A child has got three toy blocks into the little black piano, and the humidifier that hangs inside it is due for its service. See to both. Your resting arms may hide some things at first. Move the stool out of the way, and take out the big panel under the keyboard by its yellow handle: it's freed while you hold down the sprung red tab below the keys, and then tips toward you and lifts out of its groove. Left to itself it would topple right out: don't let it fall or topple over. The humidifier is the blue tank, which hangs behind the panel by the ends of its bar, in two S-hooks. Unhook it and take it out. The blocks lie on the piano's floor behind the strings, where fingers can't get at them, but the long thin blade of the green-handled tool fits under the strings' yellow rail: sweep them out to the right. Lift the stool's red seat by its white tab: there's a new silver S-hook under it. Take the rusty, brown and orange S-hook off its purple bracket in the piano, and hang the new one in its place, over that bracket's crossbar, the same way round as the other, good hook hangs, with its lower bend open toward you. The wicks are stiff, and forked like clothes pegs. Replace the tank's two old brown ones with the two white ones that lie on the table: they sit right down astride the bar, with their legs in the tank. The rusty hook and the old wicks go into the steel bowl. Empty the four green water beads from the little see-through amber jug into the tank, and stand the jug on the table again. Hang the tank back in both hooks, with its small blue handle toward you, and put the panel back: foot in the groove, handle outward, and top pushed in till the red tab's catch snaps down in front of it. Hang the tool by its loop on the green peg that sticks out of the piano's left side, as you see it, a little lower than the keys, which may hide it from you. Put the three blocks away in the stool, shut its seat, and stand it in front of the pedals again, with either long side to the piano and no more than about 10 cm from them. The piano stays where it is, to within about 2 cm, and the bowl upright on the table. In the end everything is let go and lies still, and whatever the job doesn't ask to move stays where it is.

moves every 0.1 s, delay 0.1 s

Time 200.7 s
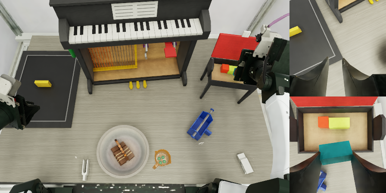C565 R587650344512566574599497486051 L417646310535550580592501460026

R502499495497499501490
R500499495
R500500495
R500500495
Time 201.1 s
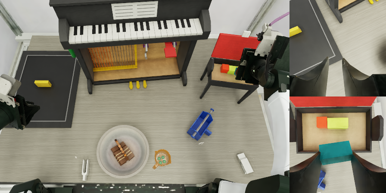C565 R587650345512567573599497486051 L417646310535550580592501460026

R500499495
R500499496
R501498497
R500499498
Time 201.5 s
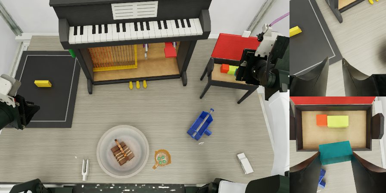C565 R587650344511568573599498487051 L417646310535550580592501460026

hold
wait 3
R501505506
R502512512
R502522519
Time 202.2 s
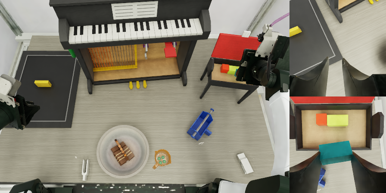C565 R588650343511568572599498487051 L417646310535550580592501460026

R503530524
R502532522
R501531516
R500526511
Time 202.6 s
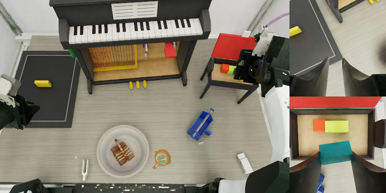C565 R589656348511569572599498487051 L417646310535550580592501460026

R500523508
R500520507
R499519506
R499518505
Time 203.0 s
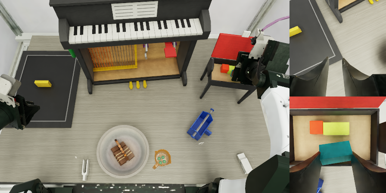C565 R589661350511568572599498487051 L417646310535550580592501460026

R499519504
R499520503
R499521503
R498519502
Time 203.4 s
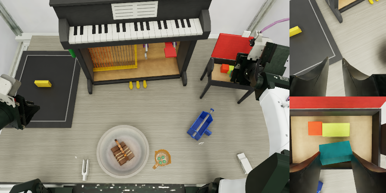C565 R589663350511567573599498487051 L417646310535550580592501460026

R498516502
R498513502
R499511502
R498512501
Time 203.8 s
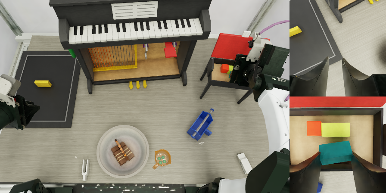C565 R589665350511567573599498487051 L417646310535550580592501460026

R498511501
R498507501
R499502501
hold
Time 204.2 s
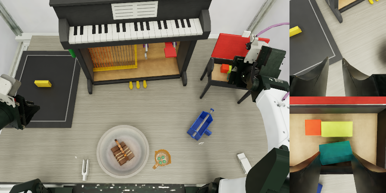C565 R589668351511568572599498487051 L417646310535550580592501460026

hold
hold
R500500499501501500514
R500500499501501501508
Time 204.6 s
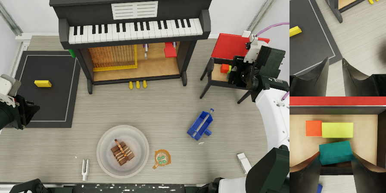C565 R589668351511568573599498487051 L417646310535550580592501460026

R500499499501501501506
R500496500
R500496500
R500496500
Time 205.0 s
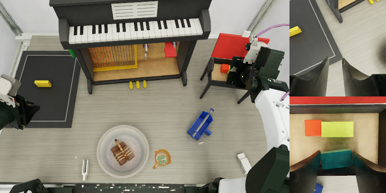C565 R589669351511568572599499486058 L417646310535550580592501460026

R500496500
R500496500
R500496500
R500496500
R500496500
R501496500
R501497500
hold
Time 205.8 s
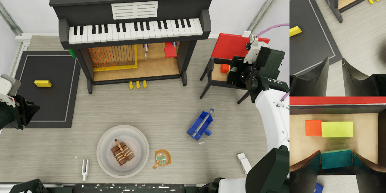C565 R589668351511568573599499486058 L417646310535550580592501460026

hold
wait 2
R500490500500500499506
R500480500500499499506
R500468498500499499505
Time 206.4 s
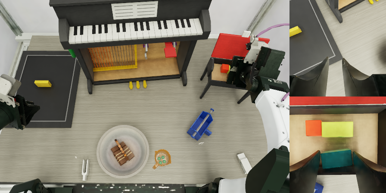C565 R589667351511568573599499486061 L417646310535550580592501460026

R500460496
R497461484
R495465472497500500500
R493470473496500500500
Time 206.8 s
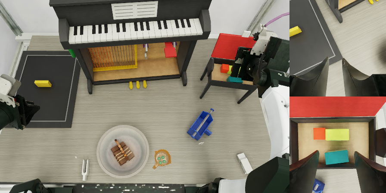C565 R589655351512565575599498486064 L417646310535550580592501460026

R492472481497500500500
R490473505499501500460
R487477523499502501460
R484476541501503501460
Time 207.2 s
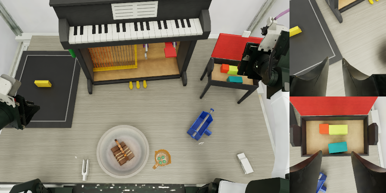C565 R587642347512562578599498486039 L417646310535550580592501460026

R484481552500505501474
R489491550499506501479
R492495546498506500493
R496498539498506500500
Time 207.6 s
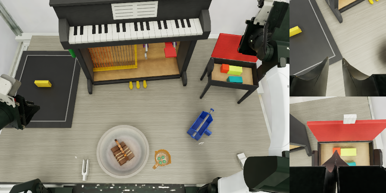C565 R581631363513556581599499485000 L417646310535550580592501460026

R500504540497505500500
R503512543496503500500
R504519540495502500500
R505529536493502501500
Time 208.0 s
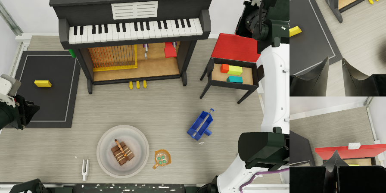C565 R581626377516553583598499481000 L417646310535550580592501460026

R504534530493502501500
R503535519494501501500
R502537510495501500500
R501530505496501500500
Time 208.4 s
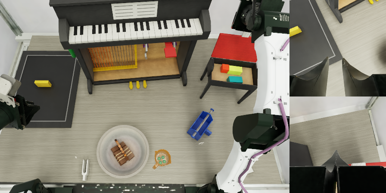C565 R582632385517556581598499481000 L417646310535550580592501460026

R501519503
R501499503
R501494504503501499500
R500498492
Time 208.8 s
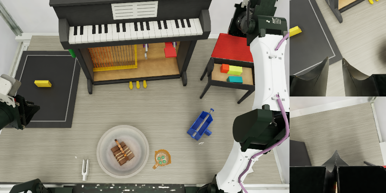C565 R582639385516559579598498481000 L417646310535550580592501460026

R498500481
R496501470
R495499463
R495505462499500500500
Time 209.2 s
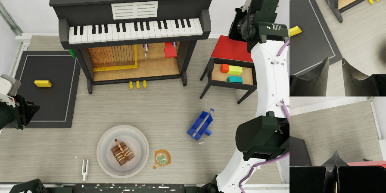C565 R581639380517558580598498480000 L417646310535550580592501460026

R494510463497500500500
R494514463495500501500
R493518462493500501500
R493524463491500502500
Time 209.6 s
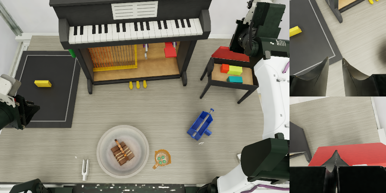C565 R580640367517560579598498480000 L417646310535550580592501460026

R493529463490500502500
R494537467488500502500
R494541471488500502500
R495535479490500502500
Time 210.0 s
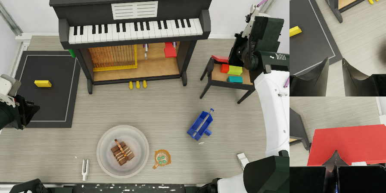C565 R579646357516564575598498480000 L417646310535550580592501460026

R495532484492500502500
R496527489494500501500
R496525491496499501500
R496519494497499501500
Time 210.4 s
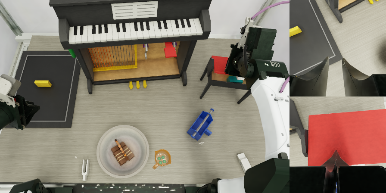C565 R578654352516570570598498480000 L417646310535550580592501460026

R497517496
R497514498
R497515498
R497515497
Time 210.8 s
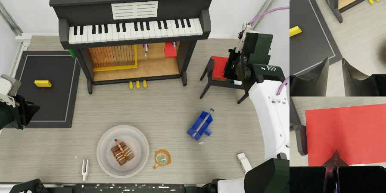C565 R578658351516570569598498480000 L417646310535550580592501460026

R497515498
R497514498
R497511498
R497509499
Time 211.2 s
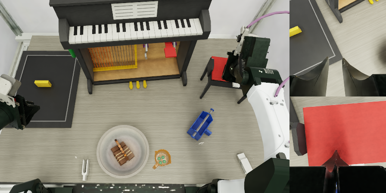C565 R578660350516571569598498480000 L417646310535550580592501460026

R497507499
R497507499
R497507498
R497507498
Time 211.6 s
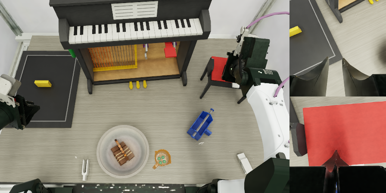C565 R578661350516570570598498480000 L417646310535550580592501460026

R497506498
R497505498
R498505498
R498505498
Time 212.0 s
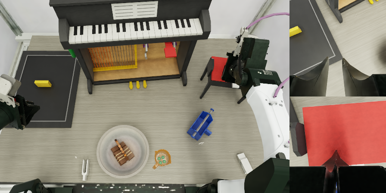C565 R578661350516570570598498480000 L417646310535550580592501460026

R498505498
R498505498
R499505498
R499505498
R499505498
R500505498
R499505498
R499505498
R498495492
R497485487
R495475478
R493464472499498500500
R491464472502494501540
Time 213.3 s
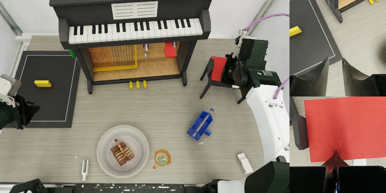C565 R576661347514573567598498481000 L417646310535550580592501460026

R489465476507489502540
R484476478511483503540
R480489476511478503536
R478499476511474503532
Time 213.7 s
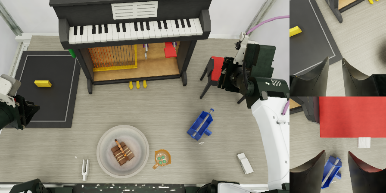C565 R570657337504573568599503490047 L417646310535550580592501460026

R478497482513473503520
R479493486516472503500
R477491487517471503500
R476491486518471503500
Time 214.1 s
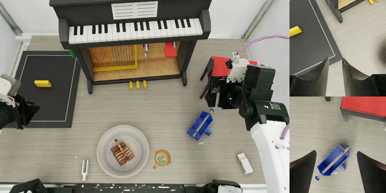C565 R562663325483571568599510513073 L417646310535550580592501460026

R476492485518471503500
R475493484518470504500
R475493484518470504500
R475494483518470504500
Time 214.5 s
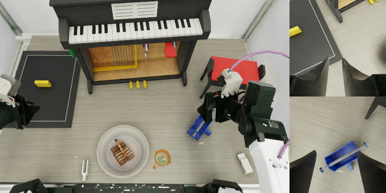C565 R554666317462564566591515538073 L417646310535550580592501460026

R474495482518470504500
R474495480518470505500
R474496480517470505500
R474497478517470505500
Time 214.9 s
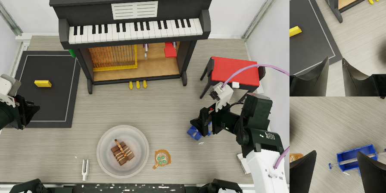C565 R546669308442556559578517561073 L417646310535550580592501460026

R473499475516470506500
R473500473515470506500
R472501472515470507500
R472501471515470507500
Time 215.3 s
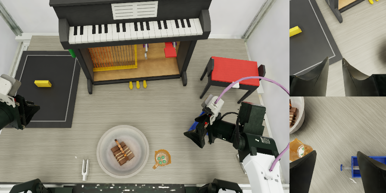C565 R539673300425548546559515580073 L417646310535550580592501460026

R471502470514470508500
R471503469513470509500
R471503470513470509500
R473503471512472509500
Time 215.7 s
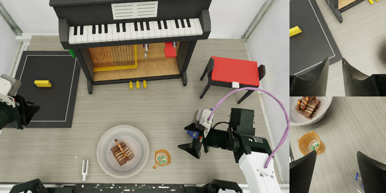C565 R532677290413541527534511593073 L417646310535550580592501460026

R476501475512476509500
R480498480511480509500
R486495488509487508500
R488493492508489508500
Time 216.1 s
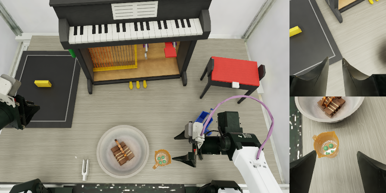C565 R525680281407536508511507599073 L417646310535550580592501460026

R489493493507491507500
R489494493506491507500
R490494493505492507500
R491494495504493507500
